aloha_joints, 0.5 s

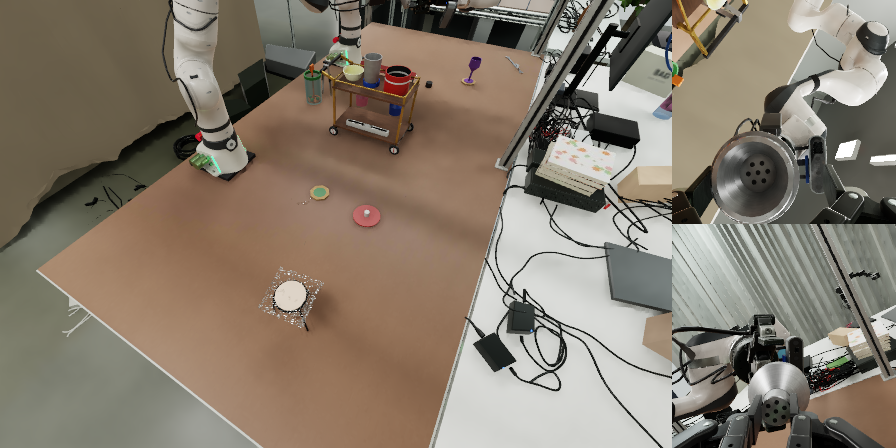R joints 55 22 26 -95 -100 111 142, 372 164 453, 96 22 -15, 12 -87 -48, 27. L joints 6 38 -29 -79 -58 57 -6, 410 172 453, -87 -50 0, 25 -43 87, 87. Camera 825 -1088 780, -30 52 -80, 87 49 -1
[0.106, 0.658, -0.513, -1.383, -1.013, 0.999, -0.101, 1.00, 0.955, 0.389, 0.451, -1.654, -1.740, 1.936, 2.475, 0.31]

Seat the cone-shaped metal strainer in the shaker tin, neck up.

[0.112, 0.653, -0.501, -1.385, -1.008, 1.000, -0.102, 1.00, 0.957, 0.380, 0.455, -1.658, -1.739, 1.931, 2.473, 0.00]
